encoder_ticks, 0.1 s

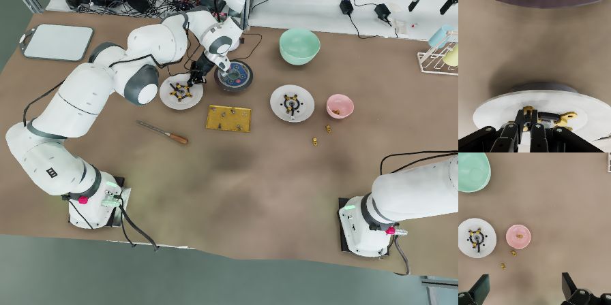R joints 5 -3 -7 -90 0 85 1, 521 -539 510, -2 0 -100, -3 -100 0, 88. L joints -39 62 3 -58 16 85 22, 540 232 52, -28 57 -77, -89 -46 -3, 12. Camera -230 -12 1044, 40 3 -92, 9 -100 1
2109,2008,1968,1021,2048,3016,2061,88,1605,2758,2077,1385,2226,3012,2298,12

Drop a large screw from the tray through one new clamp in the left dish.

2109,2008,1968,1021,2048,3016,2061,88,1606,2759,2077,1383,2225,3012,2298,0
